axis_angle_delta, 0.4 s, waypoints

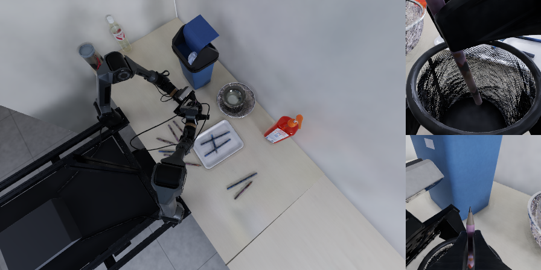R 387 54 136, 69 66 -28, 69 -72 1, 6. L 373 64 67, 23 -88 -41, -97 -26 0, 86. Camera 191 -265 911, 16 21 -97, 79 -61 0

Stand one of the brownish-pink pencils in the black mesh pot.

right position: -0.4 0.0 -1.9; rotation: -0.13 -0.58 0.80 0.2; gripper: 0.0
left position: 0.0 0.0 0.0; rotation: 0.80 0.10 0.59 0.1; gripper: 7.0
